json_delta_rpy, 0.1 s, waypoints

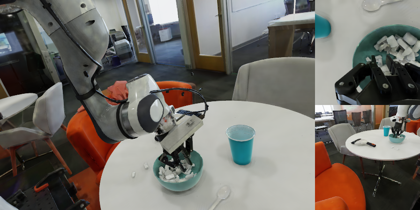R 531 -191 53, 18 -18 -97, -97 13 -21, 30. Camera 177 -604 535, 54 74 -40, 73 -65 -22

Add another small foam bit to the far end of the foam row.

{"arm": {"position": {"x": 1.5, "y": -1.3, "z": -2.0}, "rotation": {"roll": 0.0, "pitch": -0.4, "yaw": -0.1}}}
